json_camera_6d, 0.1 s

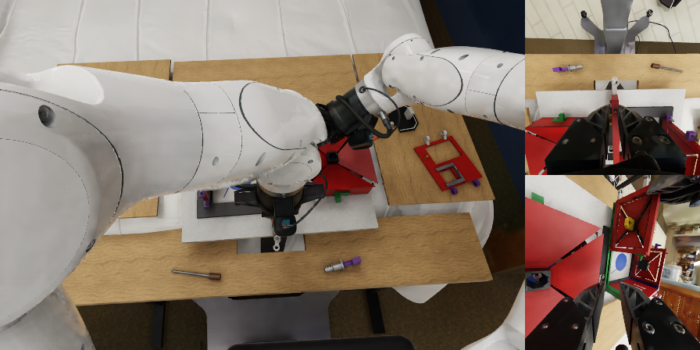R 86 -71 702, -66 47 58, -71 -15 -69, 21. L 27 72 621, 1 48 88, -100 8 -3, 10. Camera 735, 0 -44 -90
{"right": {"position": [0.086, -0.071, 0.702], "rotation": [0.244, 0.868, -0.432, -0.708, -0.146, -0.691], "gripper": 0.021}, "left": {"position": [0.027, 0.072, 0.621], "rotation": [0.082, 0.876, -0.475, -0.997, 0.076, -0.032], "gripper": 0.010}}

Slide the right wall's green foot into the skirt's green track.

{"right": {"position": [0.086, -0.071, 0.702], "rotation": [0.244, 0.869, -0.432, -0.708, -0.145, -0.691], "gripper": 0.021}, "left": {"position": [0.026, 0.068, 0.624], "rotation": [0.081, 0.875, -0.478, -0.997, 0.075, -0.031], "gripper": 0.000}}
